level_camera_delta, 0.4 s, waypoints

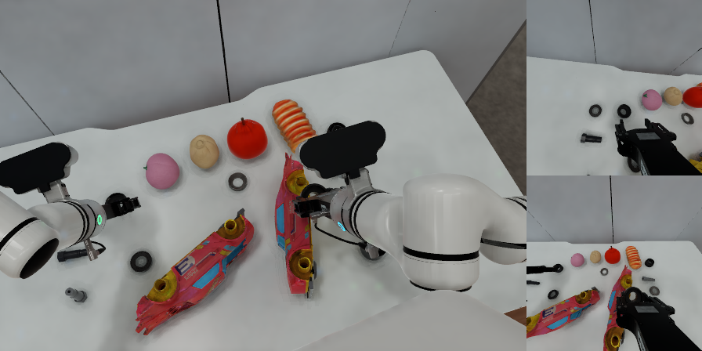R 85 598 262, -18 86 48, 95 4 30, 47. L -261 676 272, -5 89 45, 94 -12 32, 57. Camera 748, 0 89 45, 100 0 0

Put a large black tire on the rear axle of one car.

R500500500500500500455 L485515506496504512501
